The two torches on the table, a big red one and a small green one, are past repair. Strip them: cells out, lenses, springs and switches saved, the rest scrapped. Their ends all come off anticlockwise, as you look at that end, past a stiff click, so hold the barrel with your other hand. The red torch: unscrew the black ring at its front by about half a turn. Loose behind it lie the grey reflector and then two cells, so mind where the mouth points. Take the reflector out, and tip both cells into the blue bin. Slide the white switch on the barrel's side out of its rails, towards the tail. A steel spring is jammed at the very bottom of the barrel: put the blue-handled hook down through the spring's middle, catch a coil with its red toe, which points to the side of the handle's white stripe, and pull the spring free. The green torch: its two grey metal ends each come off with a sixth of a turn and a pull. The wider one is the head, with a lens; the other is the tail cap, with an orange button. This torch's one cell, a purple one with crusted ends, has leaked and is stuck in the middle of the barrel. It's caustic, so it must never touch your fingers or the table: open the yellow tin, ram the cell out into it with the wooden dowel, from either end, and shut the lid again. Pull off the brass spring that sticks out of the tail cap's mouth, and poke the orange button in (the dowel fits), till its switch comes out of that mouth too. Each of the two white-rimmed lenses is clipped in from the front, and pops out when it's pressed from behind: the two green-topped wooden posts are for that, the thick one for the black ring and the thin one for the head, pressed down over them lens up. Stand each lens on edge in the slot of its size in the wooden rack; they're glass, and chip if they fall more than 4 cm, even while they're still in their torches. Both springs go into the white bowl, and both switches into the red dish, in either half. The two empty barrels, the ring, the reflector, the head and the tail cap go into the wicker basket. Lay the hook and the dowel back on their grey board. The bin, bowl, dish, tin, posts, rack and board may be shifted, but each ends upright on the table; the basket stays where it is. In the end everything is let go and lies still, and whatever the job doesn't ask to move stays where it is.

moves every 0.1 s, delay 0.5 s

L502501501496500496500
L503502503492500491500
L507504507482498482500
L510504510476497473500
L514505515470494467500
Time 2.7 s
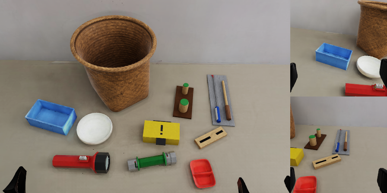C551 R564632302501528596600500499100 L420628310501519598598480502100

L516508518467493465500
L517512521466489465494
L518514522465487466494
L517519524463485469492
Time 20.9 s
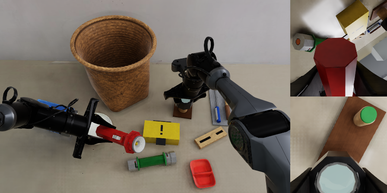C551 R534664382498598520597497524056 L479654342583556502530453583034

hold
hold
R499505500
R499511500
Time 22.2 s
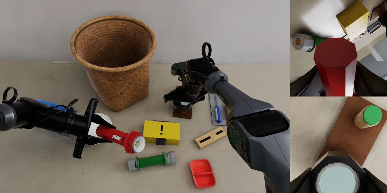C551 R534669383498598522597497524056 L479654342583556502530453583034

R500489499506500502490
R501484499516500504517
R501481500525500506517
R501480500533500509514
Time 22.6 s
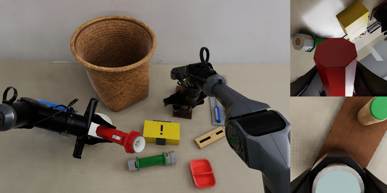C551 R534673382498598521597497524056 L479654342583556502530453583034

R500481501538500511500
R499481501540500511500
R500480502540500511500
R498480502534500510490
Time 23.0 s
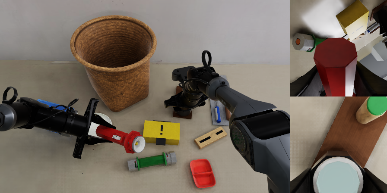C551 R534672381496595529597496524064 L479654342583556502530453583034

R496481502527499509490
R496485503517499506495
R498490503508499503500
R499497501
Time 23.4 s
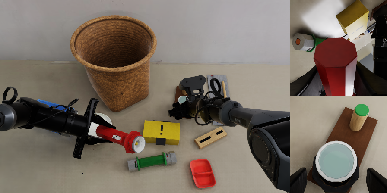C551 R535669379488576564597496522071 L479654342583556502530453583034

hold
hold
hold
R499503504
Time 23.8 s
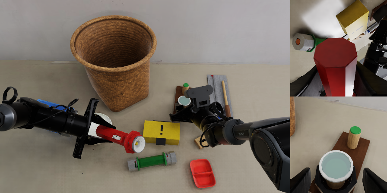C551 R535664379483556581598498522062 L479654342583556502529453583034

R498505508
R498505510
R497503511
R498500508501501500494
R499499505501501500494
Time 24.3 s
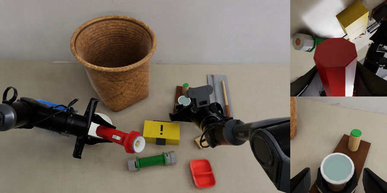C551 R534664379482554582598498522062 L479654342583556502529453583034

R500499504
R500498504
R500498504501501500494
R500498504501501500494
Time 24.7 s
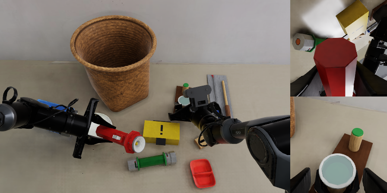C551 R534666381482554582597498522061 L479654342583556502529453583034

R500498503501500500492
R500499502500500500495
R500499501500500500493
R500500500500500500495
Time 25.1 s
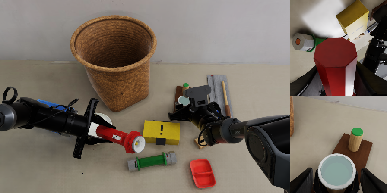C551 R534666382483554582598498522055 L479654342583556502529453583034

R500501499500500500495
hold
hold
R500501500500500500506
